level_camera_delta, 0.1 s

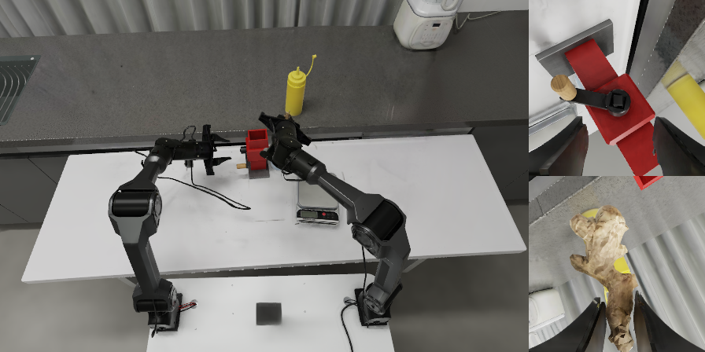R 57 700 630, 5 45 89, -89 -40 24, 20. L -131 838 623, 72 55 41, -7 -54 84, 47. Camera 983, -1 85 53, 100 1 0

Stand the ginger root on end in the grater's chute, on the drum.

R462474509513485478480 L500500500500500500501
